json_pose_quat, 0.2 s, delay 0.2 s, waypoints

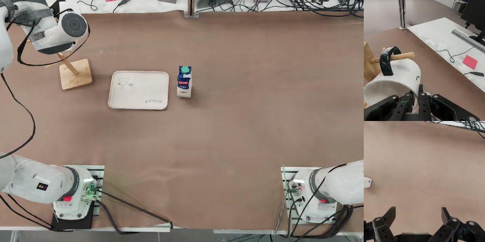R 570 -438 482, 1 5 -100, 19 -98 -5, 85. L 630 530 273, 54 48 -69, 76 -64 15, 7. Camera -52 28 1037, 33 2 -94, 1 -100 -2
{"right": {"position": [0.570, -0.438, 0.482], "rotation": [0.024, -0.995, -0.097, -0.008], "gripper": 0.085}, "left": {"position": [0.630, 0.530, 0.273], "rotation": [0.099, -0.820, -0.415, -0.382], "gripper": 0.007}}

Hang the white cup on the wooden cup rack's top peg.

{"left": {"rotation": [0.096, -0.821, -0.416, -0.379], "gripper": 0.004}}
